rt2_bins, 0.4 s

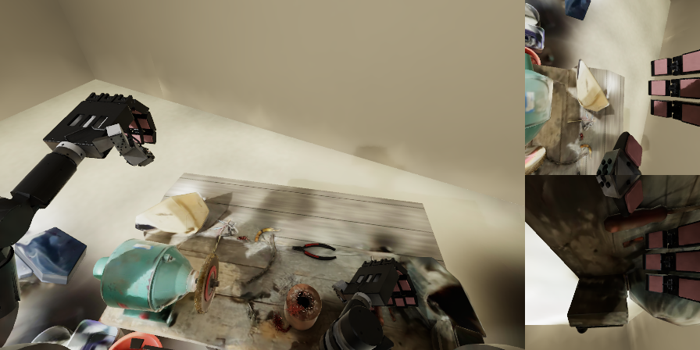R 363 -362 26, 35 -6 -94, 10 -99 10, 56, tips -26 91 162, -25 147 174, -32 170 151, -28 190 124. L 603 298 439, 43 -84 -33, -82 -51 25, 65, tips -26 -97 159, -18 -165 176, -26 -185 150, -24 -204 122. Base. Camera 109 1 843, 71 0 -71, 0 -100 0

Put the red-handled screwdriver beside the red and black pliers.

0 127 125 120 129 128 128 155 128 128 127 128 118 119 125 120 121 125 120 122 128 128 128 128 128 128 121 128 128 128 128 128 128 128 128 128 128 128 128 128 128 128
